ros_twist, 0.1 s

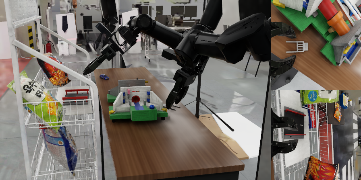R 648 -271 135, 76 -7 -65, -9 -100 0, 30. L 306 -40 28, 24 -29 -93, -78 -63 0, 57. Camera 698 1046 438, -20 -94 -29, -98 21 0

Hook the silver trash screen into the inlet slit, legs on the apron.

right_twist: {linear: {x: 0.000, y: 0.000, z: 0.000}, angular: {x: 0.00, y: 0.00, z: 0.00}}
right_gripper: {position: 0.029}
left_twist: {linear: {x: 0.000, y: 0.000, z: 0.000}, angular: {x: 0.00, y: 0.00, z: 0.00}}
left_gripper: {position: 0.020}
